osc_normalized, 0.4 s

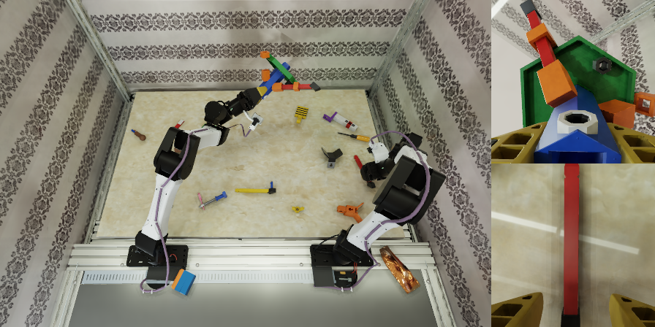R 288 -465 50, 28 6 -96, 20 -98 0, 47. L 500 -54 277, 31 -86 40, 66 -10 -74, 38. Camera -173 -11 966, 49 2 -87, 0 -100 -2

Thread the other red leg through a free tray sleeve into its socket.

[0.014, 0.003, -0.053, 0.003, 0.005, -0.002, 0.00, 0.000, 0.000, 0.000, 0.000, 0.000, 0.000, 1.00]
